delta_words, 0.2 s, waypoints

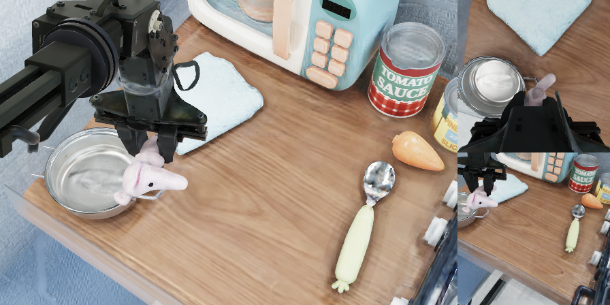R -71 489 333, 0 100 1, 98 0 -21, 18. Camera 574, 0 83 55, 100 0 0

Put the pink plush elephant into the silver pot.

R left 33 down 1 away 7 tipnear 1 ccw 1 close 7
